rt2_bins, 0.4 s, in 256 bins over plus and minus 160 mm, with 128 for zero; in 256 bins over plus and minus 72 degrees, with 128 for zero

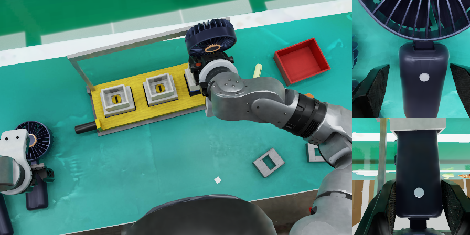R 364 -87 131, 75 5 -66, -5 100 2, 40. L 201 299 18, 2 1 -100, -2 -100 -1, 64. Camera 98 16 731, 24 -4 -97, -17 -99 0

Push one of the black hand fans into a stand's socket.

0 133 129 139 129 124 128 255 128 128 128 128 128 128 55
